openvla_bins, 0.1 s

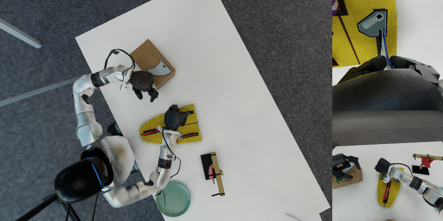R 71 15 969, 42 -21 88, -22 -97 -13, 2, tips -20 77 118, -20 95 119, -53 48 55. L -85 -51 852, 2 76 65, 90 27 -35, 40, tips 27 56 122, 30 113 119, 58 47 55. Camera 1049, 0 -4 -100

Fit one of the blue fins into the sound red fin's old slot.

128 128 129 128 128 128 0 128 128 128 128 128 128 128 128 128 128 128 128 128 128 128 123 128 128 128 128 128 128 128 128 128
